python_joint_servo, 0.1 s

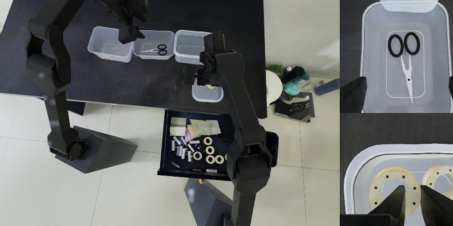R joints 33 141 128 -63 3 11, 454 -22 53, 24 10 -97, 38 -93 0, 9. L joints 3 132 129 -74 25 67, 498 267 144, 24 -42 -88, -91 -41 -6, 63. Camera 148 -13 675, 20 10 -98, 44 -90 0
right.servo_j([0.583, 2.463, 2.240, -1.096, 0.045, 0.186])
right.gripper.move(0.009)
left.servo_j([0.058, 2.297, 2.255, -1.292, 0.441, 1.174])
left.gripper.move(0.063)

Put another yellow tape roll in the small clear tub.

right.servo_j([0.583, 2.493, 2.206, -1.047, 0.045, 0.189])
right.gripper.move(0.000)
